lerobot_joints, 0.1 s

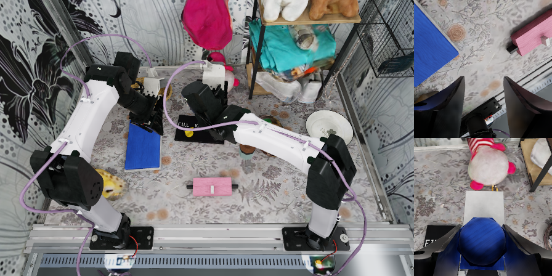R joints 52 107 92 -15 52 26, 401 11 233, 95 -6 -31, -7 -100 -1, 42. L joints -10 97 96 -77 25 12, 296 190 201, 13 -42 -90, -44 -84 33, 42. Camera -117 6 852, 50 3 -86, 1 -100 -3
{"right_j1.pos": 51.9, "right_j2.pos": 107.0, "right_j3.pos": 91.7, "right_j4.pos": -15.4, "right_j5.pos": 51.9, "right_j6.pos": 25.7, "right_grip.pos": 47, "left_j1.pos": -10.2, "left_j2.pos": 96.9, "left_j3.pos": 95.9, "left_j4.pos": -76.9, "left_j5.pos": 24.8, "left_j6.pos": 12.1, "left_grip.pos": 46}

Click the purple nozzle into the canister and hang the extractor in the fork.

{"right_j1.pos": 52.0, "right_j2.pos": 106.8, "right_j3.pos": 91.6, "right_j4.pos": -15.5, "right_j5.pos": 51.9, "right_j6.pos": 25.8, "right_grip.pos": 82, "left_j1.pos": -10.2, "left_j2.pos": 96.9, "left_j3.pos": 95.9, "left_j4.pos": -76.9, "left_j5.pos": 24.8, "left_j6.pos": 12.1, "left_grip.pos": 46}
